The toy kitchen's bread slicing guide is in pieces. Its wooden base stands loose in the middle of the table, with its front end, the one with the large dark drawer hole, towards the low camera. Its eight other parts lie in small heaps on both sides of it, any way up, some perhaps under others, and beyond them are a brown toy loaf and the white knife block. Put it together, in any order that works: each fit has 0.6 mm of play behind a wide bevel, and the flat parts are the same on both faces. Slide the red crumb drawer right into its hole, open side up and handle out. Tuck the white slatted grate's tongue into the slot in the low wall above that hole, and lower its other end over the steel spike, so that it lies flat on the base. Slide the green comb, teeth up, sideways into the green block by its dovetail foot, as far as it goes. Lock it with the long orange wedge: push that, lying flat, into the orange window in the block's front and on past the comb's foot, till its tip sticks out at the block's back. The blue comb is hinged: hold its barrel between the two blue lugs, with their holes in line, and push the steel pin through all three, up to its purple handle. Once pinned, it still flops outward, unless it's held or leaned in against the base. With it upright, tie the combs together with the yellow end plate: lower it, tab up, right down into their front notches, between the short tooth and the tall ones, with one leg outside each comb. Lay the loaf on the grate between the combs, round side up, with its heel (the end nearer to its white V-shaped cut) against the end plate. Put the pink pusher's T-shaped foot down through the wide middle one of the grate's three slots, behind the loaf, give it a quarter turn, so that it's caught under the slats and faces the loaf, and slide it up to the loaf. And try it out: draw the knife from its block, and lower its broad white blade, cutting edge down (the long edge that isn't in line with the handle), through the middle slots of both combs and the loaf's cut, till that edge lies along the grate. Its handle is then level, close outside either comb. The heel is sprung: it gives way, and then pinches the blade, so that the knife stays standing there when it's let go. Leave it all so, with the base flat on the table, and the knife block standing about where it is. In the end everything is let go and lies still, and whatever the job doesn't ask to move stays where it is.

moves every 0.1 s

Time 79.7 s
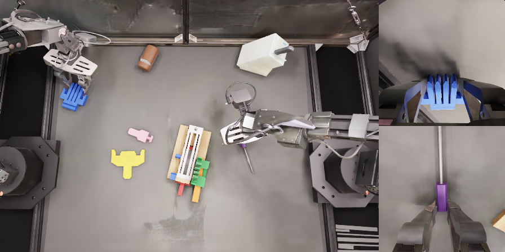C580 R544695278498600504404499471013 L414696316489594468406500534044

R500500500500500500488 L500500500500500500460
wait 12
R500491500 L500491500
R500482500 L500484500
R496473491500486500490 L509470495509507497490
R490468483500472501490 L519459491518513494490
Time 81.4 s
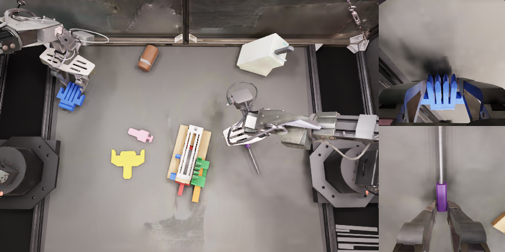C580 R546691276502600503408503462013 L415690315488595473407499537044

R484474474499461501490 L531461481526521489490
R482481470499456501490 L537469474530526486490
R482486468499454502490 L540476471530529483490
R482488468499454502490 L541479470529530481490
R482489467499454501490 L543482469527530478490
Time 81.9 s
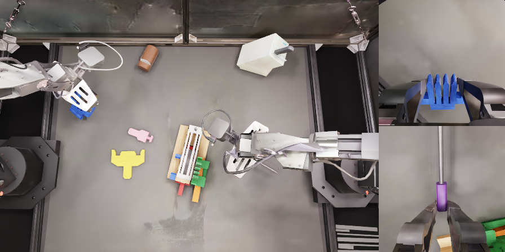C580 R542686264502600502454503411013 L432677304509598517428495569043

R482489467499454501490 L545482468525530475490
R483491466499454501490 L547482465522531474490
R483492466499455501490 L550482462519531473490
R483491466499455501490 L555481457516532472490
R484491465499454500490 L558481453513533471490
